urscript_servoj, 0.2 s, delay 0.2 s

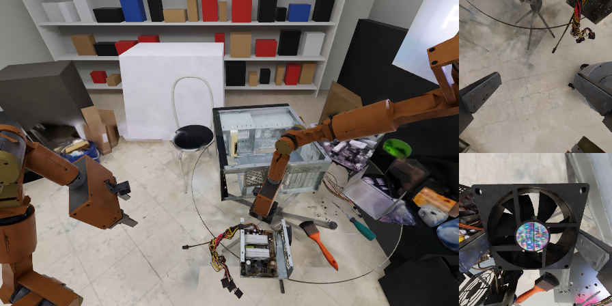R joints 53 87 -58 -56 137 47 -12, 810 -123 62, 3 6 -100, 88 -48 0, 80. L joints -6 82 -77 -113 -39 135 3, 705 266 211, 19 -30 -93, -85 -52 0, 84. Base. Camera 403 0 658, 76 0 -65, 0 -100 0
servoj([0.9322, 1.5219, -1.0061, -0.9762, 2.3902, 0.8234, -0.2013]) # right
rq_move(13) # right
servoj([-0.0996, 1.4283, -1.3515, -1.9652, -0.6750, 2.3520, 0.0455]) # left
rq_move(0) # left
set_base([0.000, 0.000, 0.0000])

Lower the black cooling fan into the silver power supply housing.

servoj([1.1269, 1.3382, -0.9445, -1.3013, 2.3804, 0.6171, -0.2466]) # right
rq_move(30) # right
servoj([-0.1212, 1.5424, -1.2708, -1.9757, -0.6744, 2.2570, 0.0692]) # left
set_base([0.000, 0.000, 0.0007])
